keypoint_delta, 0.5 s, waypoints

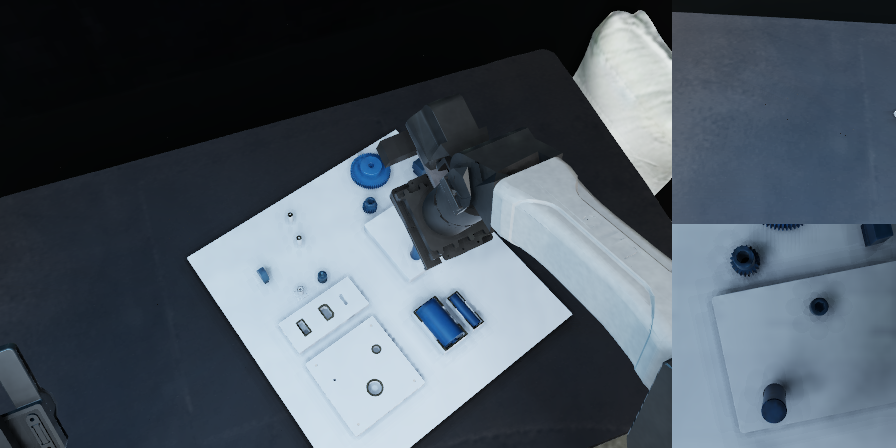R 141 668 298, -10 96 27, 90 -3 43, 37. L -293 547 79, -27 69 67, 92 -2 38, 74. Camera 755, 1 89 46, 100 -1 0

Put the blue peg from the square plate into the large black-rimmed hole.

R478549538500499498492502494
